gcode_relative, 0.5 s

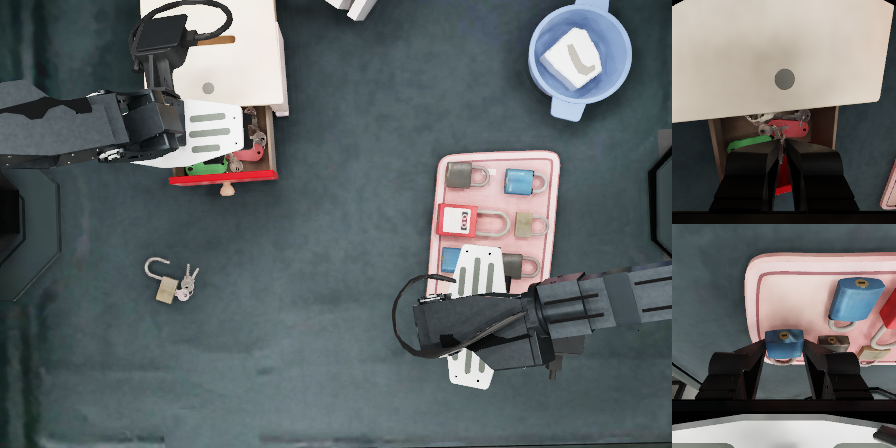R -123 -167 29, -6 -46 -89, 99 -10 -1, 35. L 73 150 69, 2 -30 -95, 4 -95 31, 1. Camera -2 16 869, -2 0 -100, -1 -100 0

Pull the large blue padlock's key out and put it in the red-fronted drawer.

T1 G91 G1 X-0.1 Y0.0 Z-0.4 A0.2 B-0.3 C-0.2 S0.0
T2 G91 G1 X-0.7 Y0.0 Z0.1 A0.0 B0.0 C0.1 S0.0
